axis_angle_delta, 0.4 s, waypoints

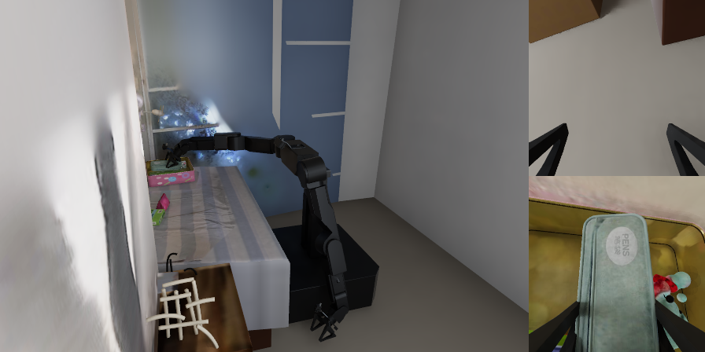R 786 -535 90, 71 -7 -70, 10 -97 21, 61. L 156 455 -492, 79 20 -58, 0 -95 -32, 99. Base. Camera 717 1547 796, -25 -90 -37, -96 26 0

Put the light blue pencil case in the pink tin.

right position: 0.0 -0.1 -0.9; gripper: 2.0
left position: 0.0 0.0 0.0
base: 0.0 0.0 0.0
